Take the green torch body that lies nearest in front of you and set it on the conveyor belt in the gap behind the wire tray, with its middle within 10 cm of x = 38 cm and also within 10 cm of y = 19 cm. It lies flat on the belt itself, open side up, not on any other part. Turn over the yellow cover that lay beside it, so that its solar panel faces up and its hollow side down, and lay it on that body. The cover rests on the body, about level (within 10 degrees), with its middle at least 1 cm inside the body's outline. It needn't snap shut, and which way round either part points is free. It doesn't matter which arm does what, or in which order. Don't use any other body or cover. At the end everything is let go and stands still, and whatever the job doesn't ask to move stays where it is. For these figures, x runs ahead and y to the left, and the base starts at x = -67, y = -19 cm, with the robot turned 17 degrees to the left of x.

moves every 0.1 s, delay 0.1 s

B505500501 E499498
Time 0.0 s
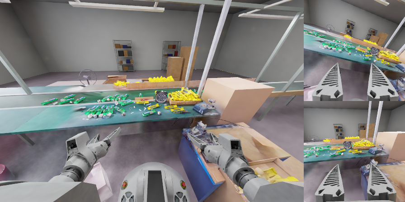C530 R570606336500536593600500500119e551563175 L441604339498537593595472513119e457564174 E500530

B510500501
B515500501
B519500500
B521500500
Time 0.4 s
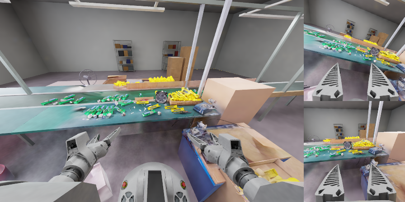C530 R570606337500536593600500500119e550563175 L441604339498537593595472513119e457564175 E500530

B522499500
B522499500
B523499500
B523499500
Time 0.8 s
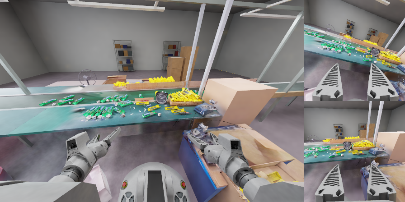C530 R567610334500537593600500500119e548568172 L438609336498537593595472513119e454568172 E500530

B523499500
B523499500
B522499500
B522499500
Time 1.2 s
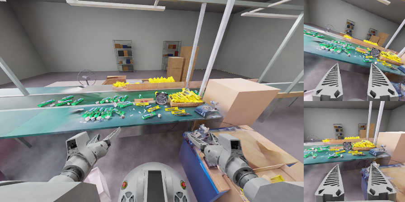C531 R569606337500537593600500500119e550564176 L440605339498537593595472514119e456565175 E500530

B522499500
B522499500
B523499500
B523499500
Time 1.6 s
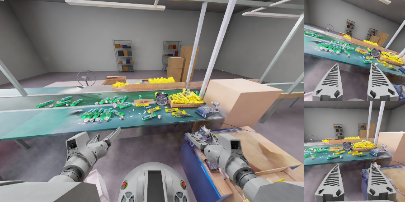C531 R570609337500537593600500500119e552567175 L441608338497537593595472514119e458567174 E500530

B523499500
B523498500
B522498500
B522498500
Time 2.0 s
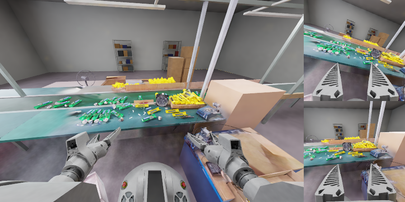C530 R568609336501537593600500499119e547566175 L440607340499537593595472512119e453567176 E500530

B522498500
B522498500
B523498500
B523498500
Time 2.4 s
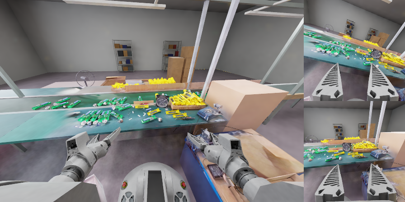C531 R567604334501537593600500499119e546562173 L438603337498537593595472513119e453562173 E500530

B523498500
B523498500
B522498500
B522498500
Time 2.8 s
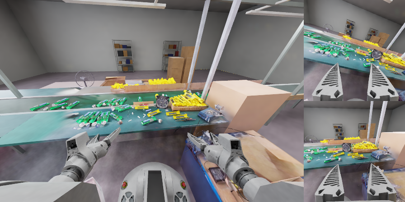C531 R569606336500537593600500500119e551563174 L440604338497537593595472514119e457564174 E500530

B522498500
B522497500
B523497500
B523497500
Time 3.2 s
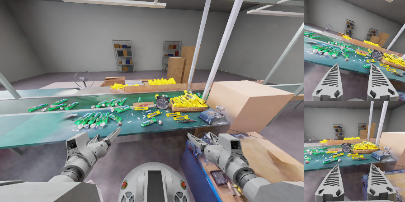C531 R569606336500537593600500500119e550563174 L441605338498537593595472513119e456564174 E500530

B523498500
B523498500
B522498500
B522498501
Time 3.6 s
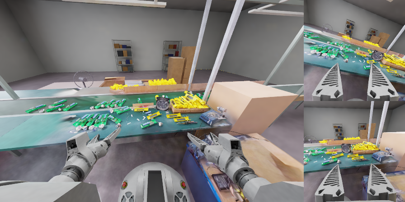C530 R564605340500537593600500500119e546563178 L435604341497537593595472514119e452563177 E500530

B522498500
B522498500
B523497500
B523497500
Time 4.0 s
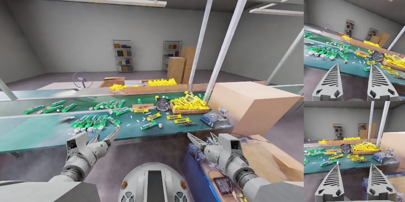C530 R571606331500537593600500500119e552564170 L443605334498537593595472513119e458564170 E500530

B523497500
B523497500
B523498500
B522498500
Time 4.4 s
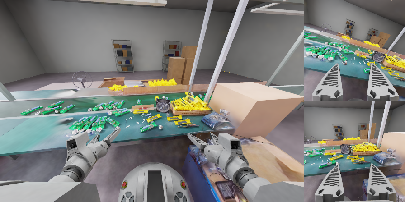C531 R568605337500537593600500500119e548563175 L440604339498537593595472513119e455564175 E500530

B522498500
B522498500
B522498500
B523498500
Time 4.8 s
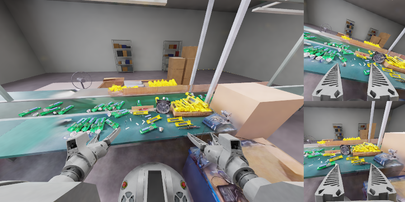C530 R569604337501537593600500499119e550562175 L441603340498537593595472513119e456562175 E500530

B523498500
B523497500
B523497500
B522497500
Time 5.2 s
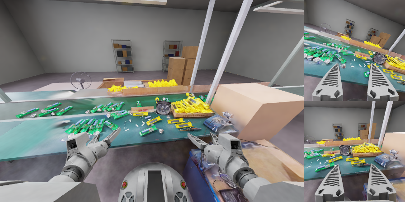C531 R570608336500537593600500500119e551566174 L441607338497537593595472514119e457567173 E500530

B522498500
B522498500
B522498500
B523498500
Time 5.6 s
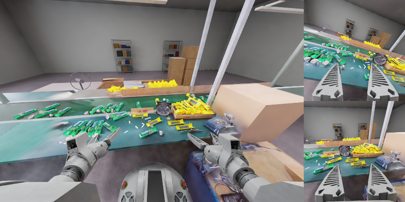C531 R568606335501537593600500499119e548564174 L439605338498537593595472513119e454564174 E500530

B523498500
B523498500
B523497500
B522497500
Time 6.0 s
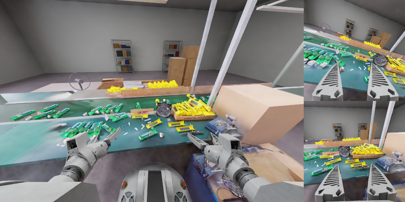C531 R567606336499537593600500501119e550563174 L438604337497537593595472515119e456564173 E500530

B522497500
B522498500
B522498500
B523498500
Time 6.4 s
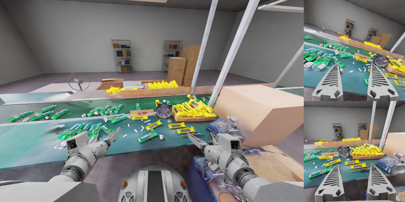C531 R569606339500537593600500501119e551564177 L440605340497537593595472514119e457565176 E500530

B523498500
B523498500
B523498500
B522497500
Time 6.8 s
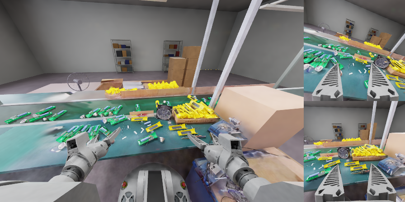C531 R569605336500537593600500500119e550562175 L440603339498537593595472513119e456563174 E500530

B522497500
B522497500
B522498500
B523498500
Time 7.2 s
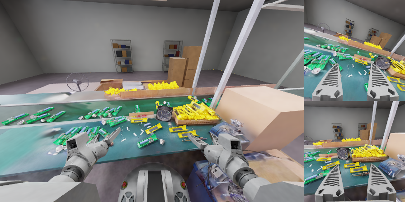C530 R568605337501537593600500499119e548563175 L439604340498537593595472513119e455564175 E500530

B523498500
B523498500
B523498500
B522498500
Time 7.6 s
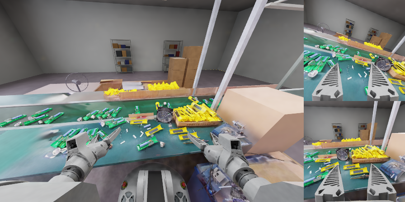C530 R568604337499537593600500501119e551562175 L440603338497537593595472514119e457562174 E500530

B522497500
B522497500
B522497500
B523497500
